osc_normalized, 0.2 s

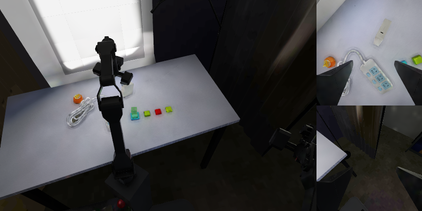R 352 -253 274, 76 -2 -65, -1 -100 1, 86. L 309 556 169, 15 17 -97, 26 -96 -13, 81. Camera -167 -27 864, 52 35 -78, 55 -83 0

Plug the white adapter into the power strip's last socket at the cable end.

[0.000, 0.000, 0.000, 0.000, 0.000, 0.000, -1.00, 0.216, 0.014, -0.187, -0.008, 0.099, -0.387, -0.90]
